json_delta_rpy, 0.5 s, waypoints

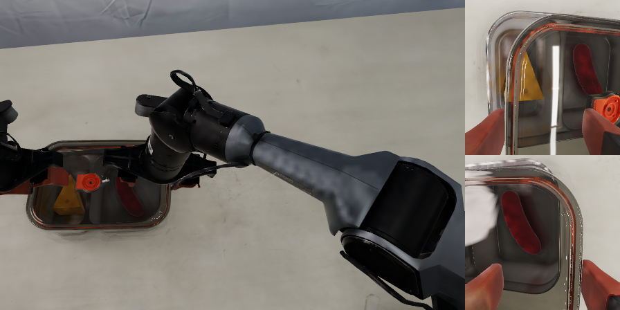R 305 86 119, 14 30 -94, -7 -95 -31, 60. L 317 259 127, 15 -31 -94, -5 -95 31, 60. Camera -12 -3 729, 49 -6 -87, -12 -99 0

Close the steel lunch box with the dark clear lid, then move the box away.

{"right": {"position": {"x": 22.4, "y": 26.6, "z": 2.4}, "rotation": {"roll": 1.5, "pitch": -1.0, "yaw": 0.0}, "grip": 0.60}, "left": {"position": {"x": 16.3, "y": 8.9, "z": -5.0}, "rotation": {"roll": -1.5, "pitch": 1.6, "yaw": -0.7}, "grip": 0.61}}
